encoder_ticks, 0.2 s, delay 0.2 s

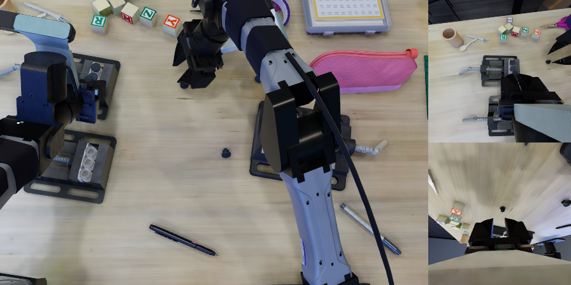R joints 21 143 130 -71 -20 96, 452 -1 44, -3 36 -93, -96 -26 -7, 37. L joints -9 86 42 1 2 0, 403 178 88, 72 -13 -69, -17 -98 1, 15. Camera 8 -2 859, 33 -7 -94, -1 -100 7
2283,3681,3526,1243,1816,3141,37,1945,3025,2524,2058,2065,2049,15

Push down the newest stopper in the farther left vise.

2283,3672,3511,1246,1821,3146,38,1946,3027,2520,2066,2067,2053,9
